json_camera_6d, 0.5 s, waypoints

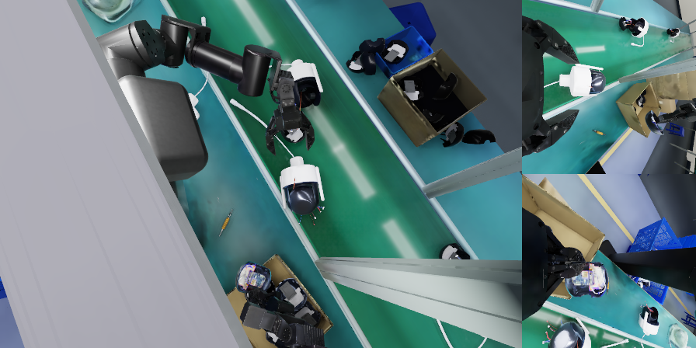R -20 360 902, -45 -3 89, 39 -91 17, 3. L 101 -65 1013, 14 78 61, -99 15 4, 103. Camera 1206, 0 -24 -97
{"right": {"position": [-0.020, 0.360, 0.902], "rotation": [-0.804, -0.420, -0.420, 0.386, -0.907, 0.167], "gripper": 0.003}, "left": {"position": [0.101, -0.065, 1.013], "rotation": [0.061, 0.612, -0.788, -0.988, 0.151, 0.041], "gripper": 0.103}}

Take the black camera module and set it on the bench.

{"right": {"position": [-0.016, 0.331, 0.895], "rotation": [-0.754, -0.445, -0.483, 0.455, -0.884, 0.103], "gripper": 0.000}, "left": {"position": [0.088, -0.062, 0.995], "rotation": [0.049, 0.547, -0.836, -0.985, 0.164, 0.050], "gripper": 0.103}}
